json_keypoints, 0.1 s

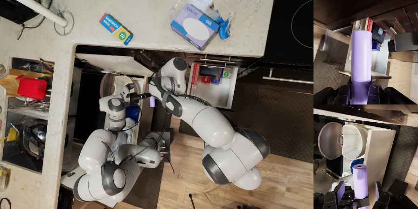R 429 173 764, -13 56 -82, 0 -83 -56, 59. L 361 200 717, 19 -74 -64, 5 -64 76, 26. Camera 302 -92 1775, -1 24 -97, -2 -97 -24
{"right": {"points": [445.0, 106.3, 862.6, 429.1, 205.9, 786.4, 429.2, 140.1, 741.8]}, "left": {"points": [338.1, 289.1, 793.7, 362.4, 184.8, 734.8, 359.8, 214.7, 699.2]}}

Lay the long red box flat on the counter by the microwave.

{"right": {"points": [434.4, 82.8, 853.7, 420.8, 174.2, 767.4, 422.9, 104.2, 729.6]}, "left": {"points": [344.4, 304.2, 788.5, 366.6, 212.9, 713.1, 365.5, 226.8, 698.7]}}
